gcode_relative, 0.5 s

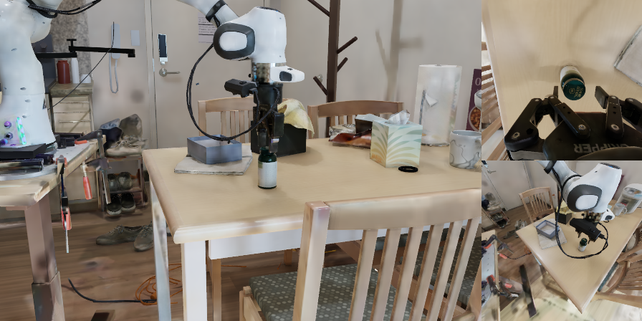R 673 -166 108, 1 0 -100, -30 95 0, 68. Camera 542 -1342 382, 5 97 -25, 100 -5 0

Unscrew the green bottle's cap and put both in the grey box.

G91 G1 X-0.9 Y-0.1 Z-0.3 A0.0 B0.0 C0.0 S67.8
